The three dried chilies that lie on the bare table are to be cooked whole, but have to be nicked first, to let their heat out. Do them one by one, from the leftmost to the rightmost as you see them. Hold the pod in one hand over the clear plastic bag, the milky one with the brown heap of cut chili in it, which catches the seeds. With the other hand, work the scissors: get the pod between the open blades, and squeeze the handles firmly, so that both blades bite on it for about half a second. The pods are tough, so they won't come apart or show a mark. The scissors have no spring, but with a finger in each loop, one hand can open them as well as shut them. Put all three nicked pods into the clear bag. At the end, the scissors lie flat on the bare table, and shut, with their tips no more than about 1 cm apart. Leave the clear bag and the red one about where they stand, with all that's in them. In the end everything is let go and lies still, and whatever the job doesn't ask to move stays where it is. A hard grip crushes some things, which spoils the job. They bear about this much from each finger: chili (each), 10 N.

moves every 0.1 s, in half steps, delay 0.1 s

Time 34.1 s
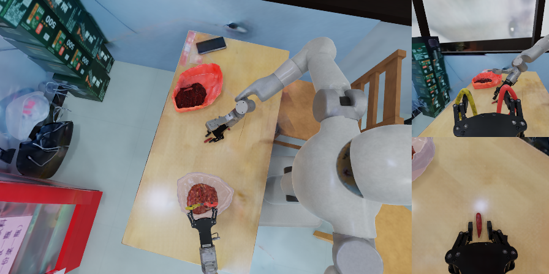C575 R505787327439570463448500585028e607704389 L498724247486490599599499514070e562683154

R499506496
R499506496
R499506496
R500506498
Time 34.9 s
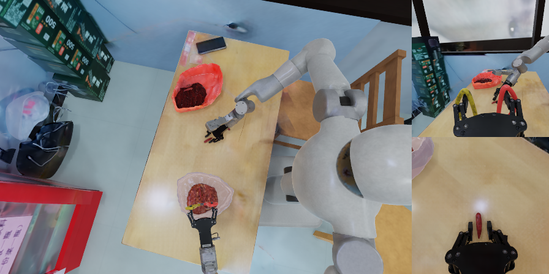C575 R505789326439570463448500585028e607705388 L498724247486490599599499514070e562683154

R500502500500500500481
R500504500500500500481
R500502498500500500487
hold
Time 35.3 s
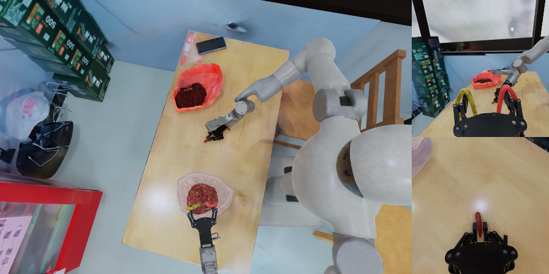C575 R505789327439570463448500585010e606705388 L498724247486490599599499514070e562683154

hold
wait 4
R498458480498490502500
R494414460496482503500
R485404446495472505500
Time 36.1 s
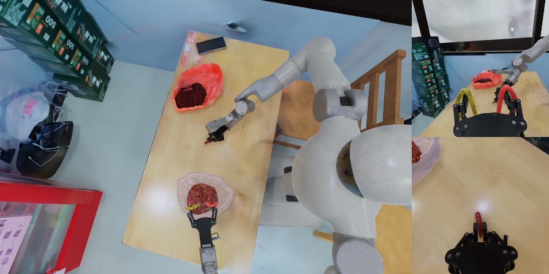C575 R505784323441570459444501583009e606704389 L498724247486490599599499514070e562683154

R485418434493464505500
R482442432493464505500
R480460433493464505500
R484482462495480503500
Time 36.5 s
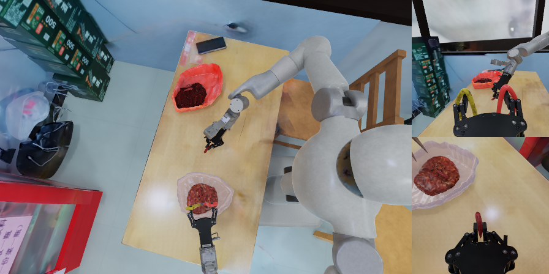C575 R503770309452566442424503565009e601703389 L498724247486490599599499514070e562683154

R481490465495482503500e476532480
R485498448493470504500e464540471
R481494435491464504500
R479494437491464506500
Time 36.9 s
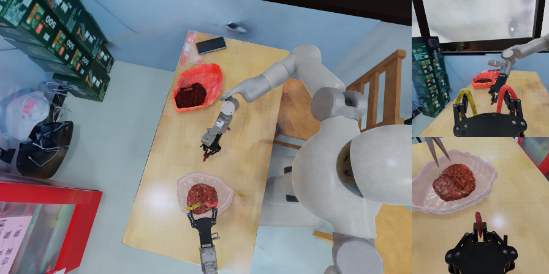C575 R502769299464562430413504548009e593709384 L498724247486490599599499514070e562683154

R475492436491466506500
R479494435493464504500
R479492435491464504500
R477492435491466506500
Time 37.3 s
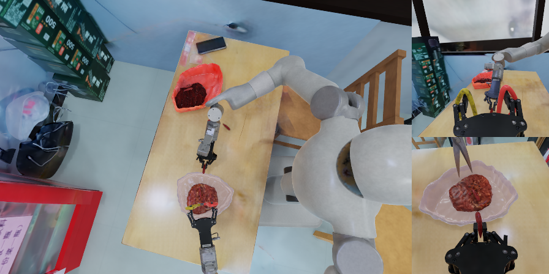C575 R499769286484557420403504522009e580715376 L498724247486490599599499514070e562683154

R480498431493468505500
R483498426493468504500
R488498441494478501500
R491502443495484503500
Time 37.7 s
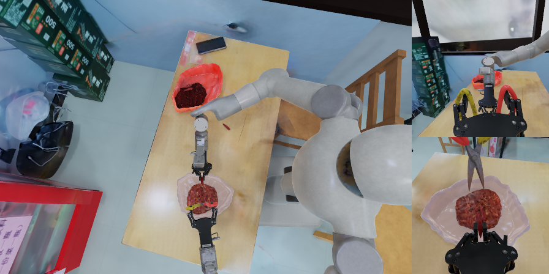C575 R497769273502553415400502499009e567718364 L498724247486490599599499514070e562683154

R498508437496482503500
R501508434496484501500
R498502447496488501500
R501502463498494500500
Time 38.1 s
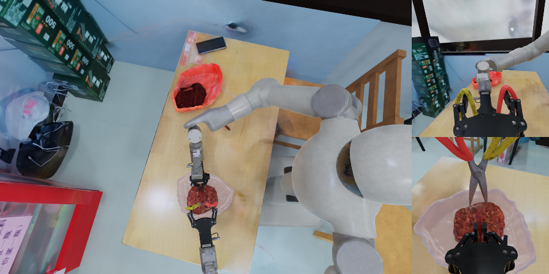C575 R496770261511550414401500488009e559719354 L498724247486490599599499514070e562683154

R502500469
R503502483
R505500483
R502500481e489490498
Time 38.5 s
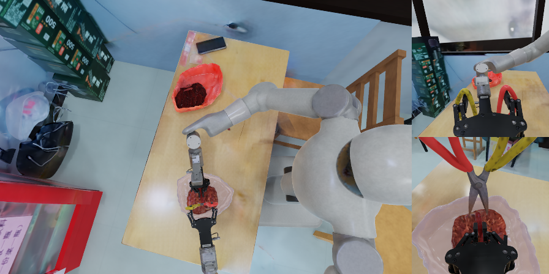C575 R496771255512550414401499486009e557719350 L498724247486490599599499514070e562683154

R504500481e487488498
R500500492
R499488494
R500478492
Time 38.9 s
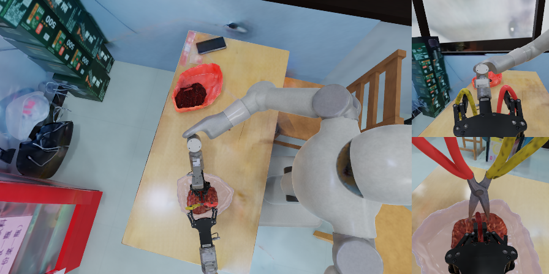C575 R497770252512550414401500486009e556718350 L498724247486490599599499514070e562683154

R499484496
R496494501
R496498503
hold
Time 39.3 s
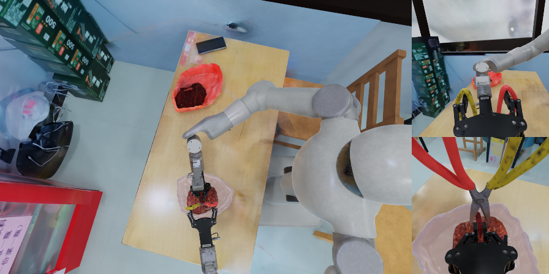C575 R497768251512550414401499486009e556717350 L498724247486490599599499514070e562683154

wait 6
L500500500500500500460
L500500500500500500460
L500500500500500500460
L500500500500500500460
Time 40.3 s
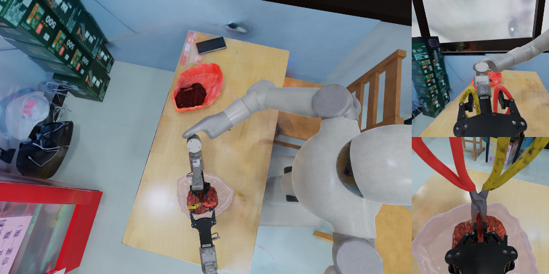C575 R497768251512550414401499486009e556717350 L498724247486490599599499514048e562683154

L500500500500500500460
L500500500500500500460
L500500500500500500460
L500500500500500500460
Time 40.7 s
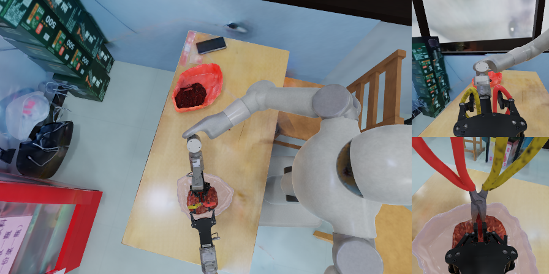C575 R497768251512550414401500486009e556717350 L498724247486490599599499514045e562683154

hold
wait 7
R500502500 L500500500500500500528
R500504500 L500500500500500500528
R500524518513500502500 L500500500500500500523
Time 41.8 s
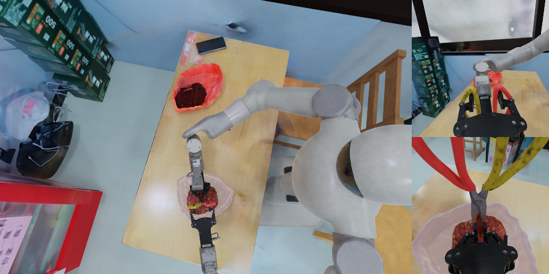C575 R497768251512550414401499486009e556717350 L498724247486490599599499514055e562683154

R498540533523500502500 L500500500500500500507
R497536535521500502500
R496520521513500502500
R501520516513502502500
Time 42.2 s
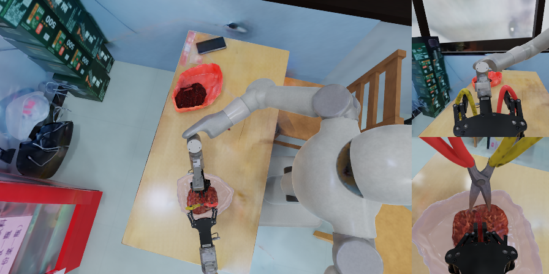C575 R497774256512559420401500485009e555716352 L498724247486490599599499514070e562683154

R503522516513502502500
R505522515511500502500
R502520512511500502500e493488507
R502516510509500502500e493488507
